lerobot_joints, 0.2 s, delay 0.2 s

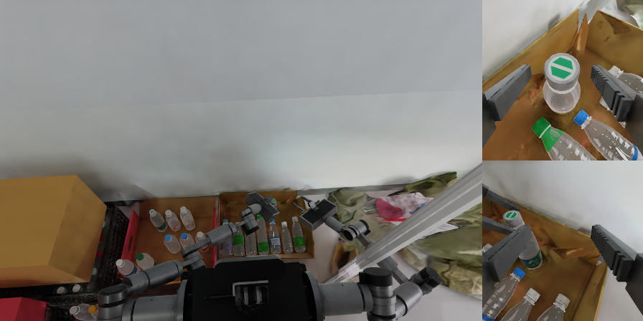R joints 120 -38 -135 -93 65 23 -9, 488 -305 232, 75 46 -47, 52 -85 0, 55. L joints -119 -125 147 -34 8 36 -22, 517 -181 177, 46 -53 -71, -75 -66 0, 55. Camera -85 27 1486, 56 -4 -83, -7 -100 0
{"right_j1.pos": 120.2, "right_j2.pos": -37.5, "right_j3.pos": -134.8, "right_j4.pos": -93.1, "right_j5.pos": 65.3, "right_j6.pos": 22.6, "right_j7.pos": -8.5, "right_grip.pos": 60, "left_j1.pos": -119.4, "left_j2.pos": -125.5, "left_j3.pos": 146.8, "left_j4.pos": -34.0, "left_j5.pos": 7.7, "left_j6.pos": 35.6, "left_j7.pos": -22.2, "left_grip.pos": 60}

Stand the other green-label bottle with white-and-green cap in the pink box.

{"right_j1.pos": 120.0, "right_j2.pos": -37.8, "right_j3.pos": -134.6, "right_j4.pos": -93.3, "right_j5.pos": 64.7, "right_j6.pos": 22.9, "right_j7.pos": -8.2, "right_grip.pos": 60, "left_j1.pos": -120.2, "left_j2.pos": -126.2, "left_j3.pos": 146.4, "left_j4.pos": -31.2, "left_j5.pos": 7.5, "left_j6.pos": 33.7, "left_j7.pos": -21.9, "left_grip.pos": 0}
